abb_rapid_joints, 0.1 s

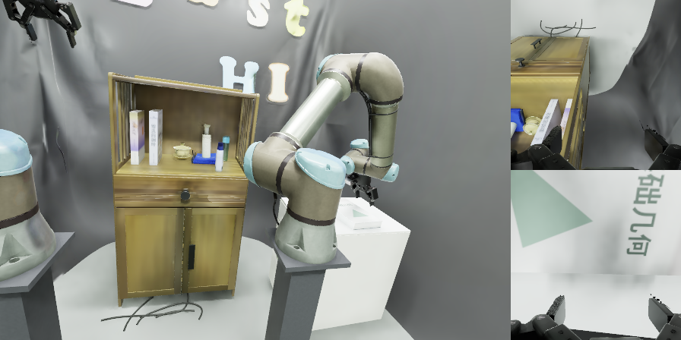R joints 32 -42 98 -167 -100 24, 455 -866 -75, 4 -39 -92, 99 13 -1, 88. L joints 71 -126 112 -104 -82 -15, 377 357 432, 49 -1 -87, 1 100 -1, 88. Camera -462 -28 344, 92 -26 -28, -23 -97 12
T_ROB_R: MoveAbsJ [32.3,-42.2,98.3,-166.9,-100.4,23.8], vmax, fine, tool0;
T_ROB_R: g_MoveTo 87.6;
T_ROB_L: MoveAbsJ [71.4,-126.4,111.8,-104.0,-82.2,-15.4], vmax, fine, tool0;
T_ROB_L: g_MoveTo 87.6;

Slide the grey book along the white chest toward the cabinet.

T_ROB_R: MoveAbsJ [30.8,-40.8,95.3,-163.1,-98.7,23.3], vmax, fine, tool0;
